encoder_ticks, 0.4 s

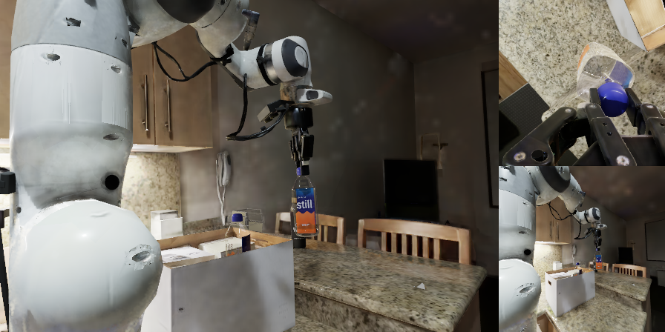R joints -6 1 17 -97 -1 99 49, 566 106 463, 3 -3 -100, 61 80 0, 30. Camera -91 -343 460, 71 70 3, 70 -71 -4
1978,2057,2244,949,2032,3176,2611,30

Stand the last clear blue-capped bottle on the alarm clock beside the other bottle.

2030,2133,2277,1044,2026,3136,2689,0
